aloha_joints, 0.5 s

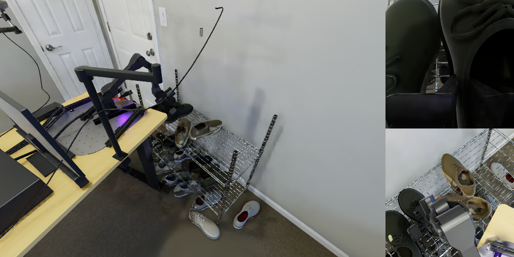R joints -30 147 60 22 -14 -6, 383 -171 -192, 48 1 -88, -30 -94 -17, 5. Camera -517 -847 610, 66 35 -67, 46 -89 0
[-0.522, 2.558, 1.055, 0.378, -0.246, -0.111, 0.06]

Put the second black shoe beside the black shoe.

[-0.523, 2.723, 1.136, 0.463, -0.246, -0.110, 0.32]
